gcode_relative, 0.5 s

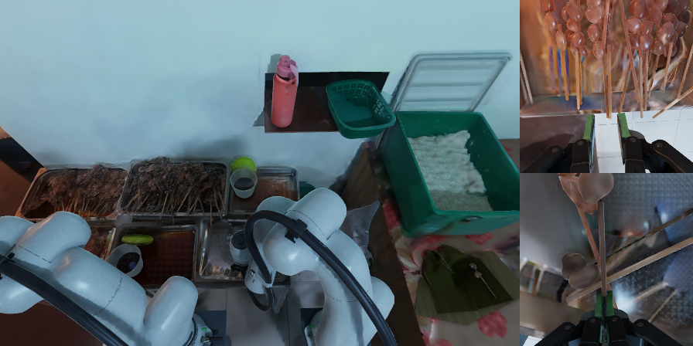R 250 47 33, 0 0 -100, 38 -92 0, 5. L 256 842 160, -4 -1 -100, 0 -100 1, 28. Camera -89 -6 1277, 56 -1 -83, -2 -100 0

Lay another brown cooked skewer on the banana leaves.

T1 G91 G1 X-0.5 Y0.3 Z48.5 A0.0 B0.0 C0.0 S0.0
T2 G91 G1 X0.0 Y0.0 Z0.0 A0.0 B0.0 C0.0 S28.4
